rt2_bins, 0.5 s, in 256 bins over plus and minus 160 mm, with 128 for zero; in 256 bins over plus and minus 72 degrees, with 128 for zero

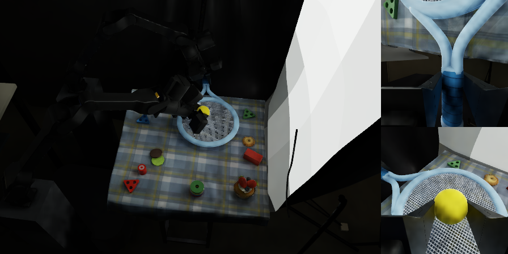R 541 108 88, 66 44 -61, 55 -83 0, 39. L 538 311 34, 44 -15 -88, -90 -11 -43, 24. Camera 586 -611 922, -8 61 -79, 99 12 0

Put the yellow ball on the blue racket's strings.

0 140 134 106 127 129 128 143 128 128 128 128 128 128 255
